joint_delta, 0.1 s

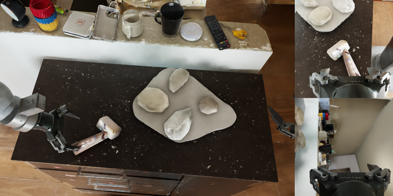R joints -141 30 77 113 -36 37 41, 379 -351 232, 77 60 24, -16 -18 97, 101. L joints 103 7 -60 -115 -41 27 64, 354 231 90, 4 -50 -86, -100 -8 0, 101. Camera 81 24 862, 45 -1 -89, -3 -100 0

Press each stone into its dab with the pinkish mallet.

R500500500500500500500501 L496437505477509528476460
